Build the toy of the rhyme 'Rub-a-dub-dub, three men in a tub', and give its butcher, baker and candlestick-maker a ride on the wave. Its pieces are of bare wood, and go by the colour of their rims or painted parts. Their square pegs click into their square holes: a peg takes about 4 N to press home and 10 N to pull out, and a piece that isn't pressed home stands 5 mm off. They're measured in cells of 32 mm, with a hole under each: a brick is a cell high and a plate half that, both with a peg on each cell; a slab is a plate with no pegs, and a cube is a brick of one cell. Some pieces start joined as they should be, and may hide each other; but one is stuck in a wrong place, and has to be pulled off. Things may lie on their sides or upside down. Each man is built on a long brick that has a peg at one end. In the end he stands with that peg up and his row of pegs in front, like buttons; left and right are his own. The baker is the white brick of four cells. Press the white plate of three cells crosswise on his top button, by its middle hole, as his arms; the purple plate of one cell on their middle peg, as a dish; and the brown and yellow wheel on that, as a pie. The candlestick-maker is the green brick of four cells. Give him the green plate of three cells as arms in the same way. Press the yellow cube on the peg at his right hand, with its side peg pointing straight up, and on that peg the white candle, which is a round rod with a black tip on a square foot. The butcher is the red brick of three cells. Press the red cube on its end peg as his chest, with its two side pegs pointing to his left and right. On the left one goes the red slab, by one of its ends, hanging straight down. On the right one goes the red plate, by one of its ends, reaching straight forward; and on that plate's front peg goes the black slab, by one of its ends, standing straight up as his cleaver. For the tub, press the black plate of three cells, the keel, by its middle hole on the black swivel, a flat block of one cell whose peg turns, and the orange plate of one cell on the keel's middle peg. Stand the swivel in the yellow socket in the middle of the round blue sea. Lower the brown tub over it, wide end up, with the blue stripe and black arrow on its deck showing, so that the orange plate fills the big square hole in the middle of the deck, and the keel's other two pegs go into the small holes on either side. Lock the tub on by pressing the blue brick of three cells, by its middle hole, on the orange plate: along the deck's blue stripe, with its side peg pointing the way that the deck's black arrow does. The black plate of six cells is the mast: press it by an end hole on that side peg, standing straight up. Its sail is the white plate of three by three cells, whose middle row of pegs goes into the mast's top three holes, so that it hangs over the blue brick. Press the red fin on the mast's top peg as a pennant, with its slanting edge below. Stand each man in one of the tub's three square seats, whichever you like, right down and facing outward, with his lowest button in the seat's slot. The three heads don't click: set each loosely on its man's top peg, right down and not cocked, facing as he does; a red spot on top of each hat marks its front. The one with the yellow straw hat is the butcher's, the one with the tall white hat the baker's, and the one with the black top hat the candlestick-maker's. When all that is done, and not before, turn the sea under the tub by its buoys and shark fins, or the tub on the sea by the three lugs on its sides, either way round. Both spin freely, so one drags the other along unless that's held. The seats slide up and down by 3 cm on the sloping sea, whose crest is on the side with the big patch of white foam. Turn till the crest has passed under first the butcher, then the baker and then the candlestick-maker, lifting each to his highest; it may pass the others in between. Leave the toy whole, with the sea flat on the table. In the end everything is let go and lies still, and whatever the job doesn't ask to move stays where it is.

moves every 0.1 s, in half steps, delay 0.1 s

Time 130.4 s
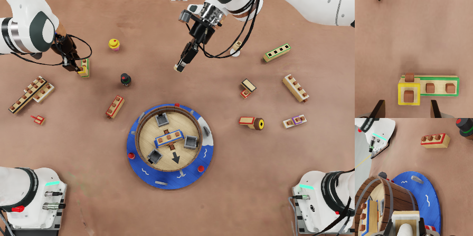C570 R499670359447555436493572569031e614588322 L392694381501600500487500599055e387553290

L498540498
L496544496
L494538498
L496532498
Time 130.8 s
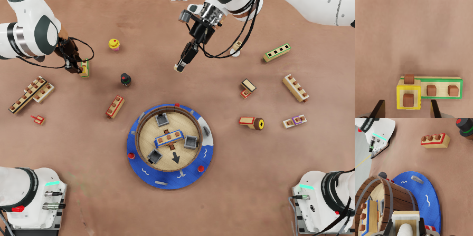C570 R499670359447555436493572569031e614588322 L392699381501600500487500599055e389555292

L498524500
L498522500
L498516502
L498516502
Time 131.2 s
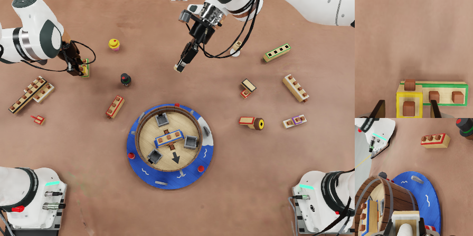C570 R499670359447555436493572569031e614588322 L392703380501600500487500599055e391557294

L500518502
L500514502
L500510502
L500506504
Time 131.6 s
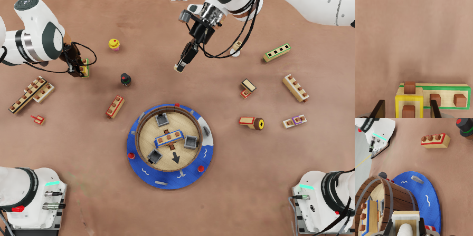C570 R499670359447555436493572569031e614588322 L392705380501600500487500599055e391557295

L500504504
hold
hold
hold
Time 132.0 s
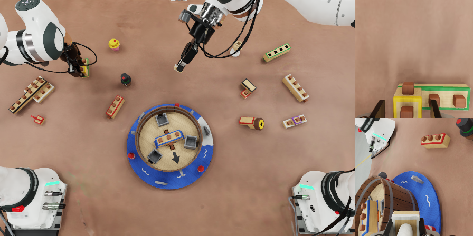C570 R499670359447555436493572569031e614588322 L392705381501600500487500599055e392558296

hold
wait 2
R498494494502500500490 L500498498500502500460
R496488490504500498490 L500498498500502500460
R487468474514498496490 L500498498500500500460
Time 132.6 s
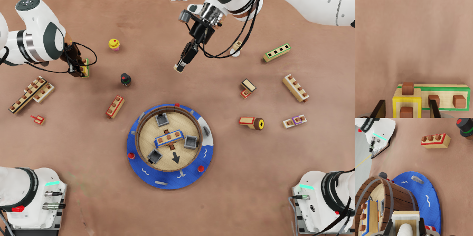C570 R499669358447555436493572569031e614588322 L392705381501600500487500599046e392558296

R481452462524498494490 L500498498500500500462
R475430443544496487490 L500500498500500500468
R476418422562492481490 L500500498500500500468
R480410410577490474490 L500490498500500500468
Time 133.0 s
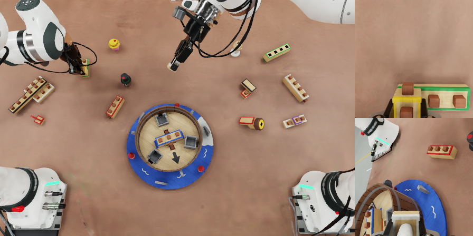C570 R492661355446559440490566574031e613582318 L392705381501600500488500599031e392558296

R488410404589490470490 L500480498
R494414408593492468490 L500452498
R500416416595494468490 L500426498
R503420428589496472490 L514410488494514498490
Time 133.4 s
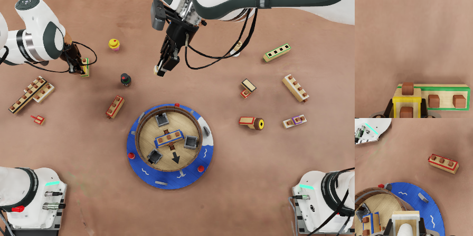C570 R483645340455582464487534593031e609562299 L392704382500600501488499599031e391557295

R503422438582498476490 L531404471488526496490
R503432452568500483490 L551410457482544492490
R503442464554502487490 L563418449480560488490
R504458480540504491490 L565428447480574484490
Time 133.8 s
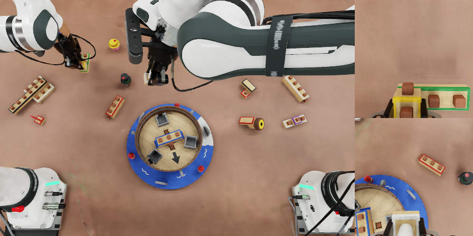C570 R478633327465593494484500599031e607551278 L397694380503600496503504600031e387554291

R504472492530504493490 L565436449480580482490
R502498506520506496490 L559442453480582480490
R500520514514506496490 L555446457480582478490
R498536520510506498490 L551448459481582474490
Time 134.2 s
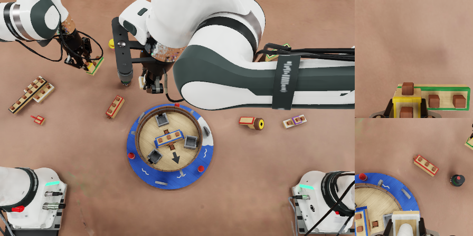C570 R476629323467594505483489598031e607549272 L408687373508598484542511590031e385552288

R492548520508506500490 L553448461481580470490
R490546520506506500490 L555452461481578466490
R492542518506506500490 L555454461481576464490
R494526516506506500490 L553458463483574462490
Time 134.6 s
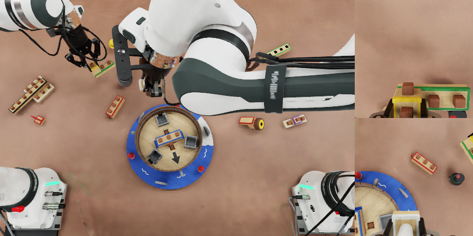C570 R475635324468595507483487598031e605550275 L417680367514594470580507559031e384552289

R498512516506506500490 L553464467485574462490
R502502514506506500490 L551468469485574460490
R504498514508504502490 L551472469485572458490
R504496514508504502490 L549474471485572456490
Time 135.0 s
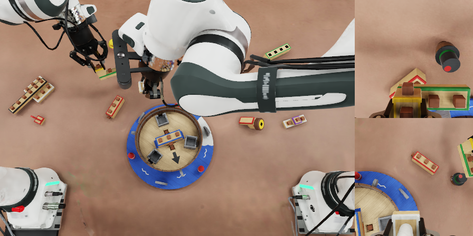C570 R474637324468595506483488598031e605551276 L425675362519589459596492529031e385553290

R504496514508504500490 L547474471487570454490
R506500512506504500490 L545472471487568450490
R508500508504504500490 L545472471487566448490
R506498504 L545470471489566448490
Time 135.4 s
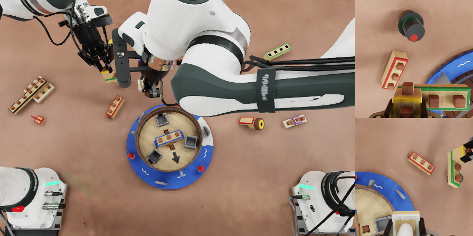C570 R474637325468594508485486598031e604551276 L433672357524581447595468494031e387555294

R508498502 L543470471489564446490
R508496500 L543470469491562444490
R508496500 L543470469489562442490
R506496498 L539470469491560440490
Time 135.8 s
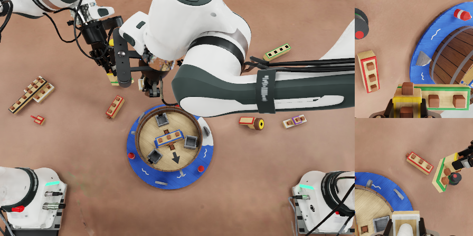C570 R474637326468594509486485598031e605551276 L441668352527572436574442466031e388558299

L539468469491558440490
L537468471491556438490
L537468469491554436490
L537468469489552434490
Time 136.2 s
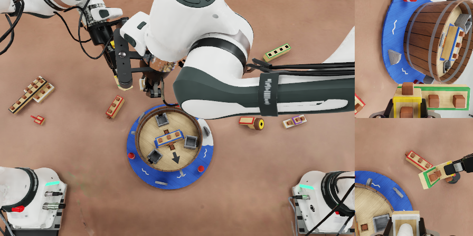C570 R475637325468594511486484598031e605550275 L447665347528562426538422450031e389562303

L535468469489552434490
L533466469489550432490
L533466469491548432490
L533466469491546430490
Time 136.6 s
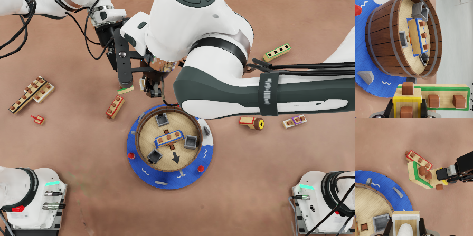C570 R475637325468594511486484598031e605550275 L454661342527549417494415447031e390566308

L533464469491544430490
L531462467489542428490
L531462467489540428490
L531460467486538426490
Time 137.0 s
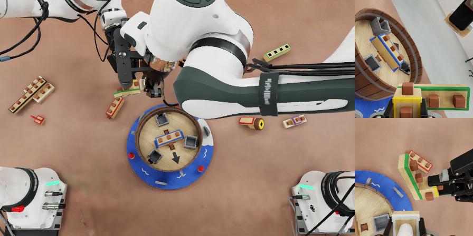C570 R475637325468594511486484598031e605550275 L460657336524537410451425456031e391570312

L533460467486538426490
L531460469487534432490
L531462471487530440490
L525466475489524450490
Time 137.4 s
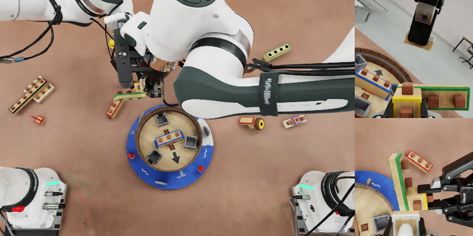C570 R475637325468594510486485598031e605550275 L466652331520525405419449470031e392575316

L522468478489520460490
L514472484491514472490
L506476490492510482490
L498482496494508492490
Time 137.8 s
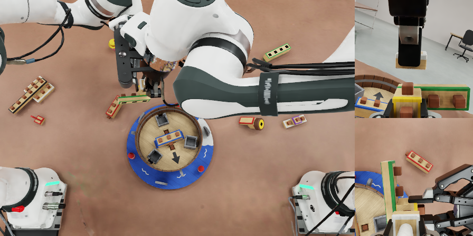C570 R475637325468594510486485598031e605550275 L471649327516518403408468479031e393579318

L492486498494506498490
L490488500496504502490
L490490500496504502490
L490490500496504504490
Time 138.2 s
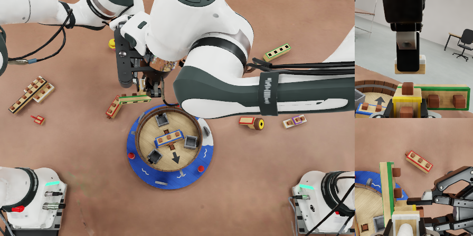C570 R475637325468594510486485598031e605550275 L472648327516517403406471480031e394579318

L490490498494504504490
L492492498496504504490
L494496500
hold
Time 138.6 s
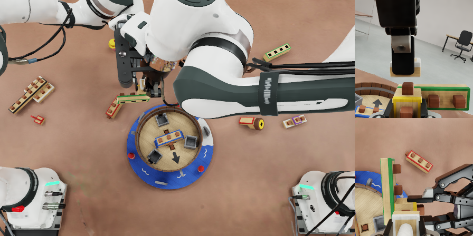C570 R475637325468594510486485598031e605550275 L471647327515515402406472481031e393580319

hold
hold
hold
hold
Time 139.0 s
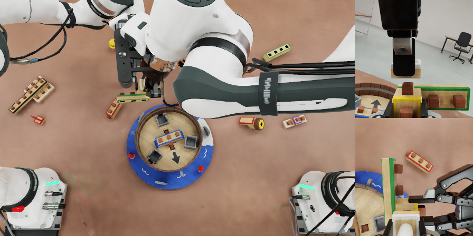C570 R475637325468594510486485598031e605551275 L471646327514515402406470482031e394580319

L496502500
L496502500
R498502500 L498502500
R498506500500498498490
R496508500
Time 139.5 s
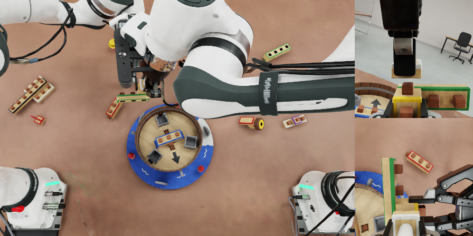C570 R475637325468594510486485598031e605551275 L471646327514515402406470482031e394580319

R496510500
R496508502
R498506502
R498504502
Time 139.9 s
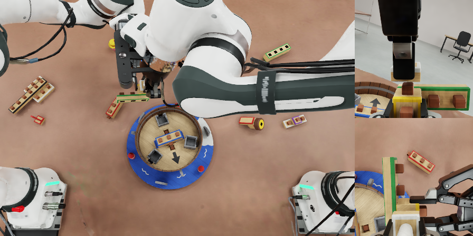C570 R474638325468594509485486598031e605551276 L471647327514515402406470482031e394580319

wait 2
R498502502
R498504502
R496504502
R496504500
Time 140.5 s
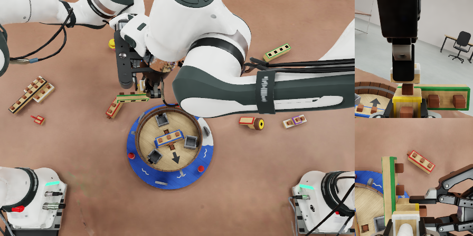C570 R474638325468594509485486598031e605551276 L471647327514515402406470482031e394580319

R496504500
R498504500
R498504502
R498504502
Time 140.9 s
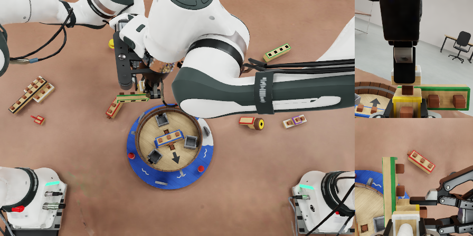C570 R474639325468594509484485598031e604551277 L471647327514515402406470482031e394580319

R498504502
R498504502
R498504502
R498506502
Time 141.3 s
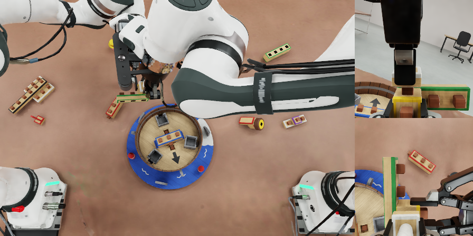C570 R474639325469595509483485597031e604552277 L471647327514515402406470482031e394580319

R498508502
R498508504
R500508502
R500506502
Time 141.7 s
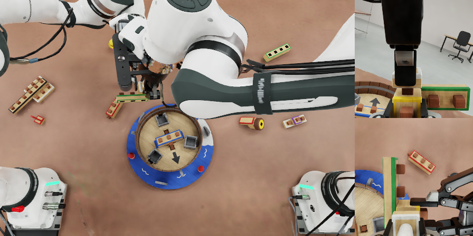C570 R474640325468594509483485597031e604552277 L471647327513516402406469482031e394580319

R500506502
R502506500
R502504500
R502504500
hold
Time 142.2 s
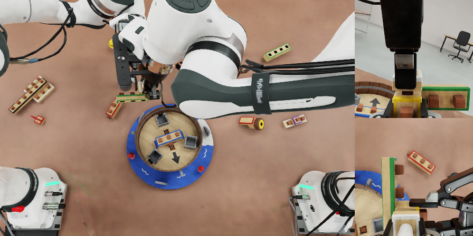C570 R473640325468594509484485598031e604552278 L471647327513516402406470482031e394580319

hold
hold
hold
hold
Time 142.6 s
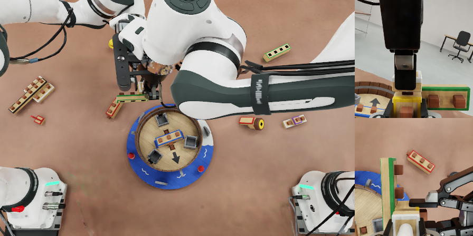C570 R473641325468594509485485598031e603552278 L471647327513516402406470482031e394580319

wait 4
R502504500 L502494498498498498490
R502508500 L504490498
R500514500 L506484496
R500518500 L508480496
R500522498 L506480496
R500524498 L506480496
R500528498 L506480496
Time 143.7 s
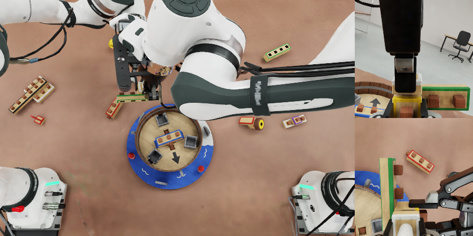C570 R473641325468594510485484598031e603552278 L471647327513516402406470482031e394580319

R500530496498502500490 L506480496
R500526496 L506480496
R500524496 L506482496
R502524494 L506482494
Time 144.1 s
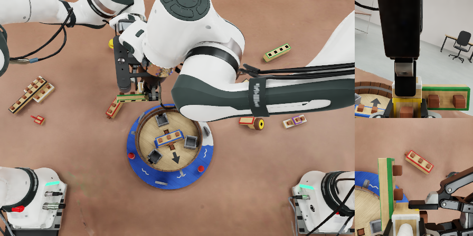C570 R473642326468594511486484598031e603552278 L471647327514516402406470482031e394580319

R502524494 L506482494
R502524494 L506482494
R502524494 L506482494
R502524494 L506482494
R502524494 L506482494
R502524494 L506482494
R502526494 L506484494
R502528494 L506486492
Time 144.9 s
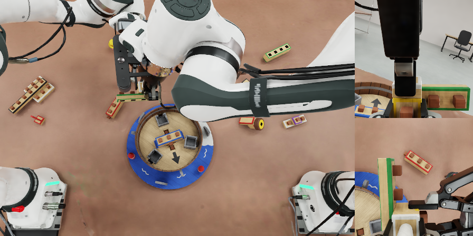C570 R473641326468594511486483598031e603552277 L471646327514516402406470482031e393580319

R502530492 L506488492
R502530492 L506488492
R502530492 L506488492
R502530492 L506488492
R502530492 L506488492
R502530492 L506488492
R502530492 L506488492
R502530492 L506488492
R502530492 L506488492
R500524494498500500490 L504492494
R500516496 L502494496
R500510498 L502496496498500500490
R500504500 L500500498
R500506500
R500508500
R500508500498500500524 L500504498
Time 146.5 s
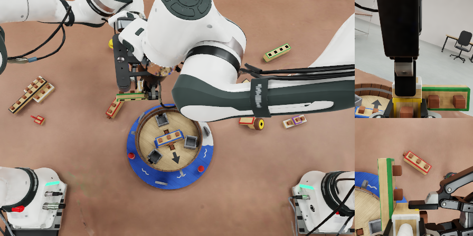C570 R473641326468594512486483597031e603552277 L471645327514516402406471481031e393579319

R500510500498500500524 L500504498
R500510500498500500524 L500504496
R500508498498500500517 L496514500
R498508496498500500505 L490520504
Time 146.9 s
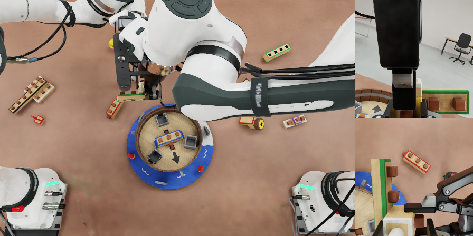C570 R473641327468594512486483598053e603552277 L472643326515514402406471482031e393579319

R498508494 L488522508
R498506494 L488522508
R498504496 L488520506
L490518504
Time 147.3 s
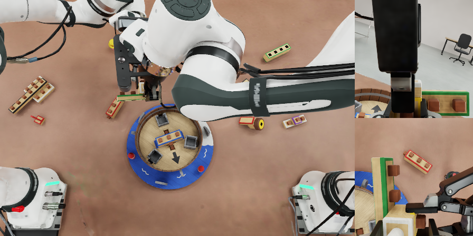C570 R473642326468594511486484598055e603552278 L472643327515514402406471482031e393579319

R500494500 L494516502
R500490502 L496516500
R500490502 L496514500
R502490502 L498512500
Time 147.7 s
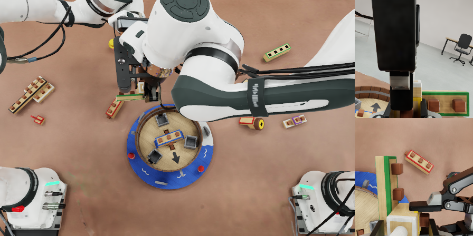C570 R473643326468594511486484598055e603552278 L471644327515514402407470481031e393579319

R502492502 L502510500
R506486500 L502508500
R508478500 L504506500
R512470498
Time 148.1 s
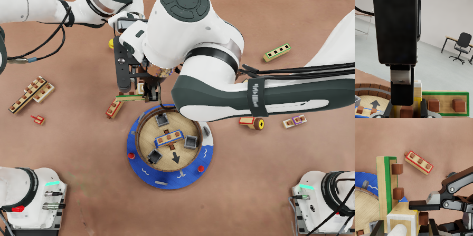C570 R472642326468594511486484598055e603552278 L471645327514515402407469481031e393580319

R514464496
R520454494
R528446491
R530450493
